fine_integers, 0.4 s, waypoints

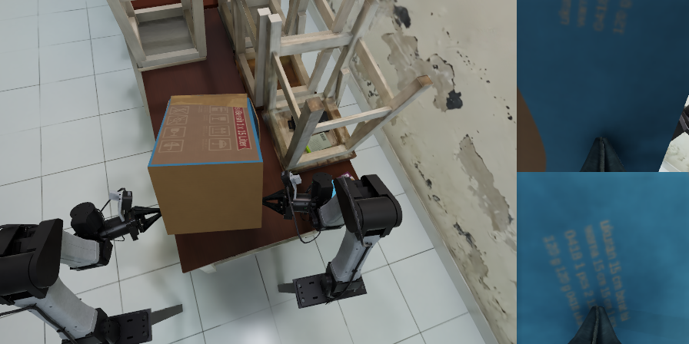R 280 -161 239, 25 96 -13, 72 -28 -64, 0. L 294 154 250, 24 -96 -11, -74 -25 62, 0. Camera 46 -36 1065, 37 -14 -92, -18 -98 7
27986,-16133,23914,-16952,-5371,-8315,0,29421,15378,25013,16619,-5570,8452,0

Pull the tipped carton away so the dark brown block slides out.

28354,-16607,24564,-16909,-5037,-8166,0,29577,14759,26581,16278,-5667,8070,0
